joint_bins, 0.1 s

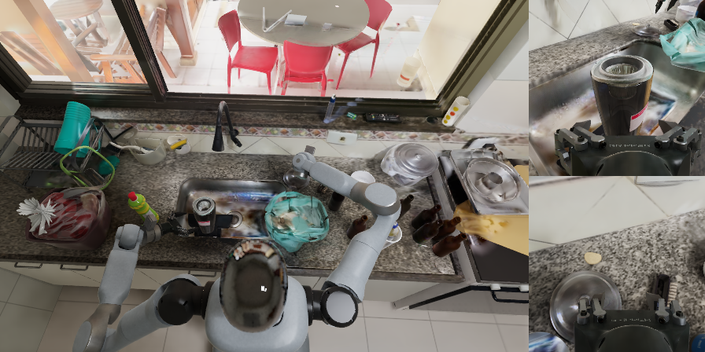R joints -149 -62 95 79 155 -14 65, 663 -221 88, 42 -24 -88, -35 -93 9, 63. L joints 109 -38 -66 -108 -32 24 56, 389 337 68, 54 -61 -59, -72 -69 6, 101. Camera -121 -31 1287, 53 3 -85, 5 -100 -1

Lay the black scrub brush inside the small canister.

123 129 135 123 134 131 144 161 128 128 128 128 128 128 128 255
